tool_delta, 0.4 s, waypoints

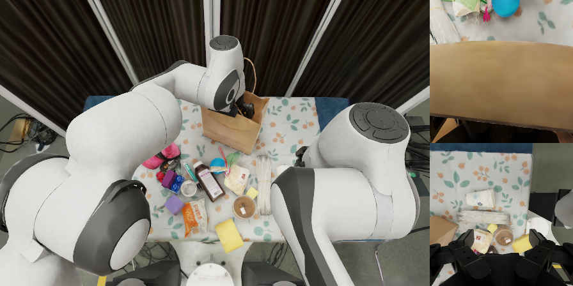R 207 588 128, 2 100 -3, 3 -3 -100, 85. L 58 738 413, 14 99 -7, -89 15 42, 80. Camera 882, -2 92 39, 100 2 0

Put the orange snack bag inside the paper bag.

L488489337479500499500
